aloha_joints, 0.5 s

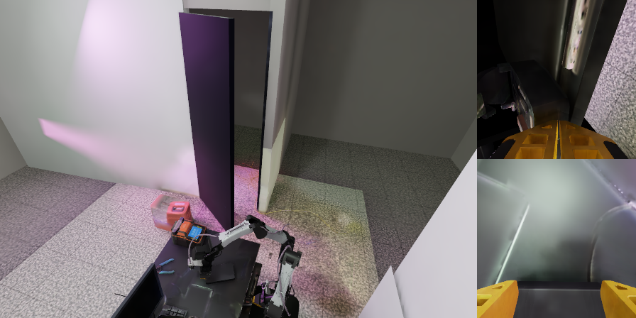R joints 38 137 119 -51 4 9, 438 105 192, 31 18 -93, 49 -87 0, 57. L joints -97 143 33 -8 -56 -35, 124 90 17, 86 15 -49, -47 -14 -87, 0. Camera -4 747 1519, 26 -77 -58, -95 -32 0
[-1.693, 2.493, 0.569, -0.133, -0.975, -0.617, 0.00, 0.671, 2.399, 2.085, -0.896, 0.070, 0.151, 0.60]

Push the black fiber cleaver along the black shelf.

[-1.285, 2.415, 0.415, 0.404, -1.013, -0.006, 0.00, 0.671, 2.399, 2.085, -0.896, 0.070, 0.151, 0.61]
